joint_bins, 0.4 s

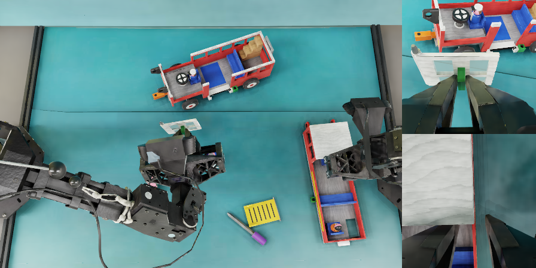R joints -1 -18 69 2 39 81, 3 -315 26, 0 0 -100, 9 -100 0, 22. L joints -16 27 7 58 87 -139, 58 50 134, 88 1 -47, 10 -98 17, 6. Camera -149 8 809, 29 1 -96, 0 -100 -1

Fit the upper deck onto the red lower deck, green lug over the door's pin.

129 129 129 128 126 129 93 128 128 128 128 128 128 0
